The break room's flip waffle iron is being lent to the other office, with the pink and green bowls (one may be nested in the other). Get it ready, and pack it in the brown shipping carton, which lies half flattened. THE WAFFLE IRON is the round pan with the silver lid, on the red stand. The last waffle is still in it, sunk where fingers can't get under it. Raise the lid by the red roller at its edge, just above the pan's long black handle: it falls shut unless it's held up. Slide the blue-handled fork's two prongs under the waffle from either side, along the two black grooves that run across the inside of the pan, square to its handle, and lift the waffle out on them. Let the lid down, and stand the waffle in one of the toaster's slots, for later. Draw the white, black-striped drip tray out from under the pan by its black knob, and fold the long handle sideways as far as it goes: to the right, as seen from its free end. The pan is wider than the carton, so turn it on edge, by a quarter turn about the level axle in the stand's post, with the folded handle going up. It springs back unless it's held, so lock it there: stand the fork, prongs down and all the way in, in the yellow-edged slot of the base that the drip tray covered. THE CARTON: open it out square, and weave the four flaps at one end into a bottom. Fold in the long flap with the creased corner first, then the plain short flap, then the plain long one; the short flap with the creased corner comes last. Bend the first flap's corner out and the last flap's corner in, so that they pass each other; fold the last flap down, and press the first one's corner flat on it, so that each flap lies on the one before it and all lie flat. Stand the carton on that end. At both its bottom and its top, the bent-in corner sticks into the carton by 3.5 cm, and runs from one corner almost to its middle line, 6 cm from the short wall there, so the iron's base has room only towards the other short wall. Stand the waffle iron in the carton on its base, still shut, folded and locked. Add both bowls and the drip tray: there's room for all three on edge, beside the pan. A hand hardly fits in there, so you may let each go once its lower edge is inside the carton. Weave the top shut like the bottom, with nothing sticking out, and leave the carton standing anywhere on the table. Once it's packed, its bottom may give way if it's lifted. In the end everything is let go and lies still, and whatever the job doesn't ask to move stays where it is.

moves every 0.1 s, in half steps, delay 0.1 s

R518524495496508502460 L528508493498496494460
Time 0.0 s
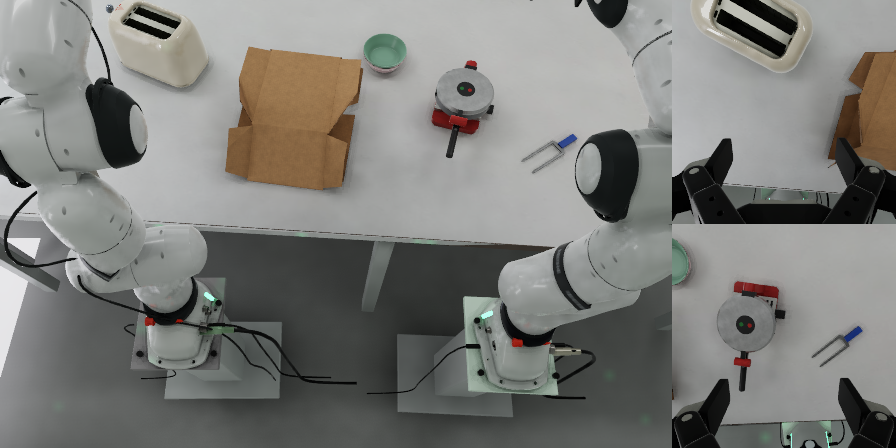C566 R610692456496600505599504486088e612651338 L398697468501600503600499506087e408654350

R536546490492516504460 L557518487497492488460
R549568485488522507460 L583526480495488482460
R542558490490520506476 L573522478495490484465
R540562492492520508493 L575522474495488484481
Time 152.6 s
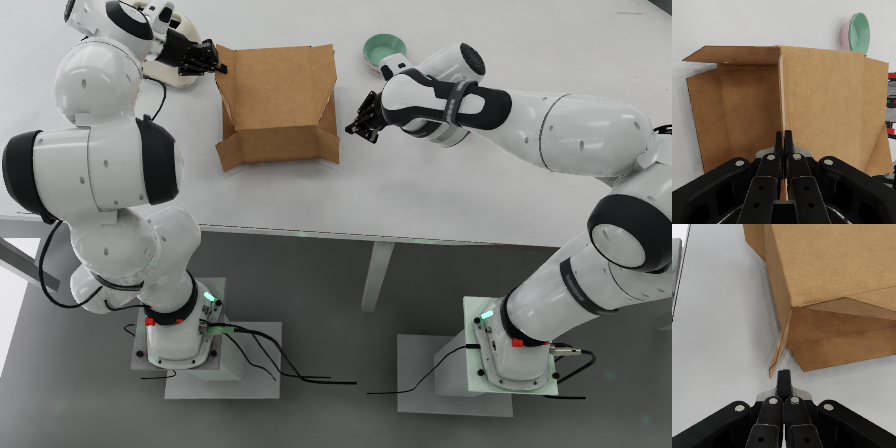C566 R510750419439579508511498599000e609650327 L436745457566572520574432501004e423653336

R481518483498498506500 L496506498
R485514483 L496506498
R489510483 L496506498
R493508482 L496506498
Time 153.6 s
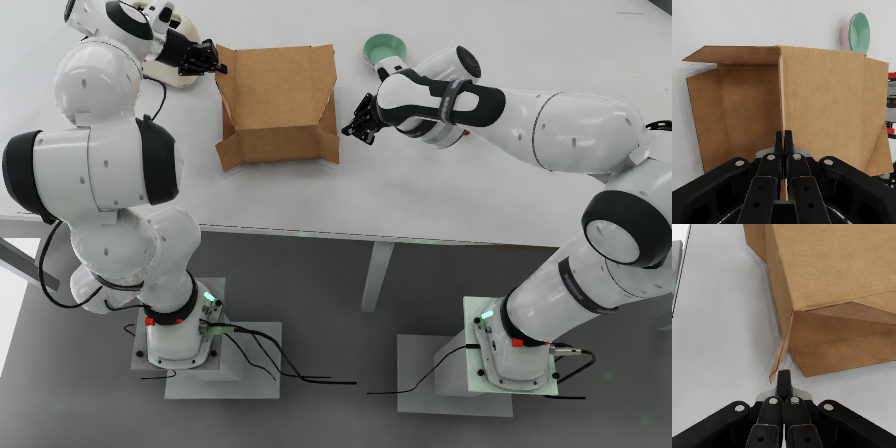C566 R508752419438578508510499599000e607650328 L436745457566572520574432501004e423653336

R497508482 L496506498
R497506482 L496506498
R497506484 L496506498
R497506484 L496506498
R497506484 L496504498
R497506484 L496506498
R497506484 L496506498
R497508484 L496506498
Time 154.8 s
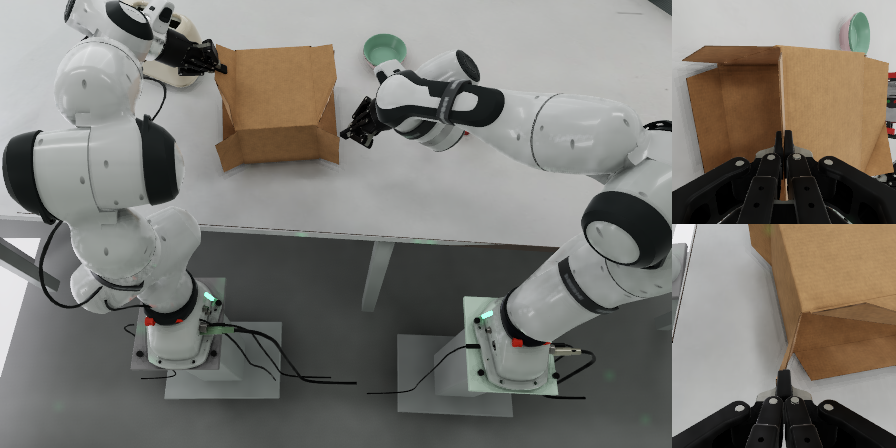C566 R507753417437577506510500600000e607650328 L436745457566572520574432501004e423653336

R504500498 L496506500
L496504500
L496504500
R498504500 L496504500
R494508500500498500500 L496504500
R490512501 L496504500
R488516501 L496504500
R486516503 L496504500
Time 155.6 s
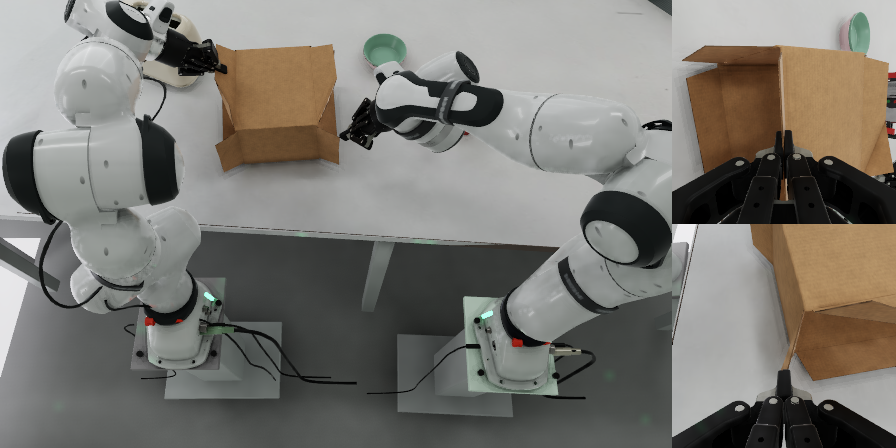C566 R506754417436577506509500600000e607650328 L436745457566572520574432501004e423653336

R484514505 L496504500
R484508507 L496504500
R486506505 L496504500
R487506511 L498504500
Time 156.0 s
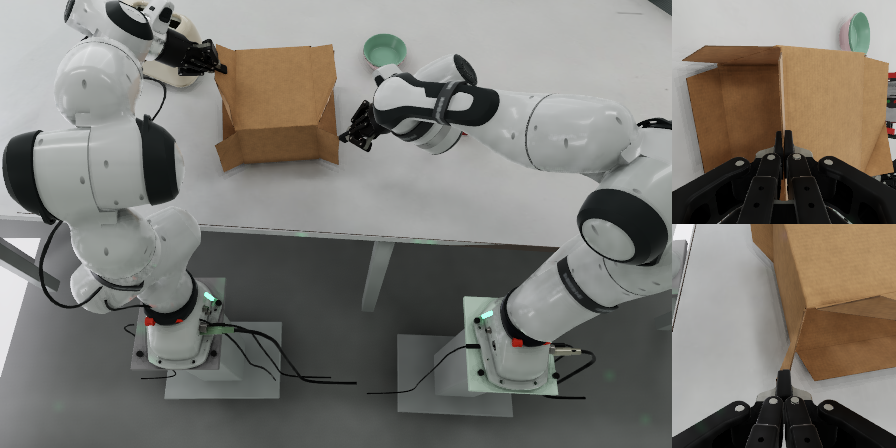C566 R506755417437577506509500600000e606650329 L436745457566572520574432501004e423653336

R487508517 L498504500
R489510523 L498504500
R489512529 L498504500
R490512533 L498504500
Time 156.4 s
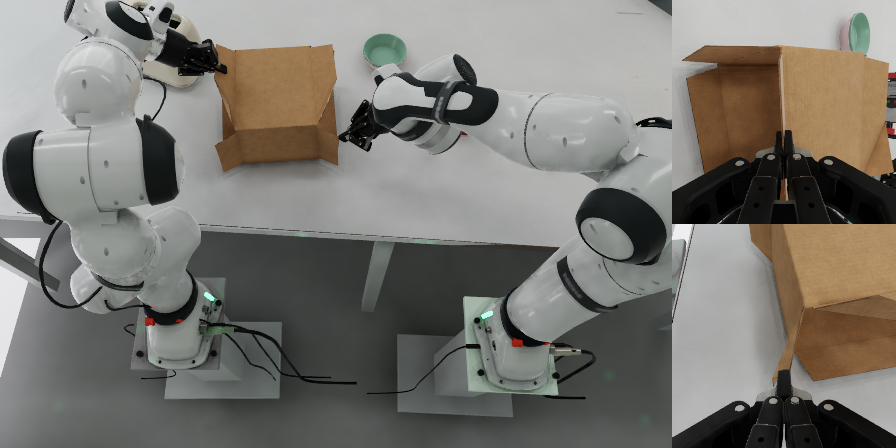C566 R506756417437577506509499600000e605650330 L436745457566572520574432502004e423653336

R490512537 L498504500
R490512535 L498504500
R490512535 L498504500
R490512533 L498504500
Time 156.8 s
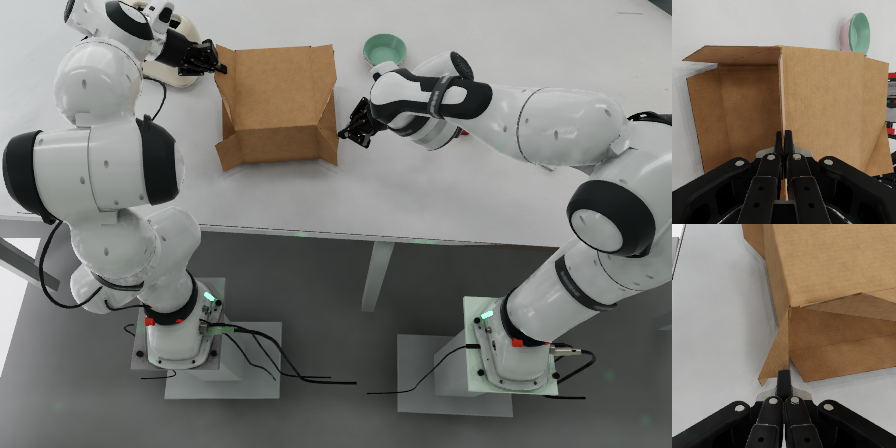C566 R505758421437577507509499600000e603651333 L436745457566572520574432502004e423653336

R488510533 L498504500
R485510529 L498504500
R483510529 L498504500
R487508523 L498504500
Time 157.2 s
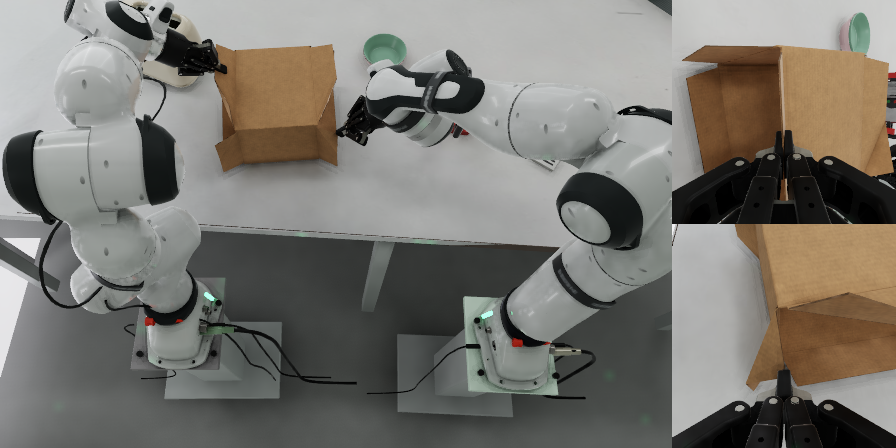C566 R504760423437577506509499600000e601652335 L436745457566572520574432502004e423653336

R491504518 L498504500
R495500516 L498504500
R497496514 L498504500
R514474505 L498504500
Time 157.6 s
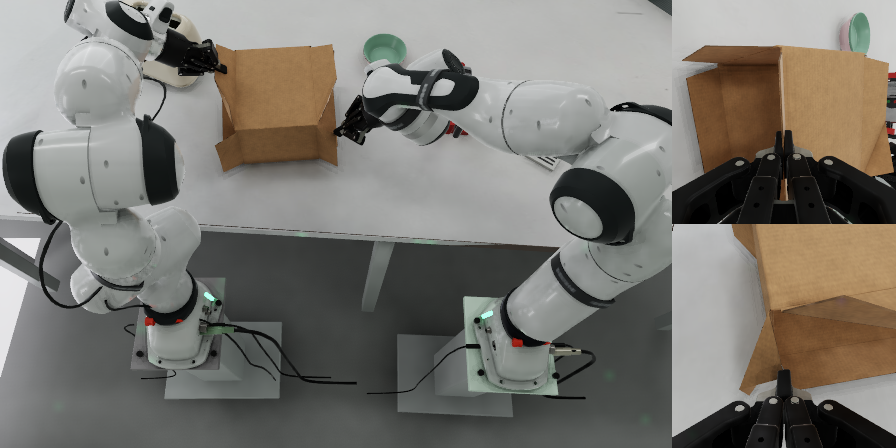C566 R503761424437578506509499600000e599652337 L436745457566572520574432502004e423653336

R532454498 L498504500
R538432502 L498504500
R540414502 L498504500
R524406507 L498504500
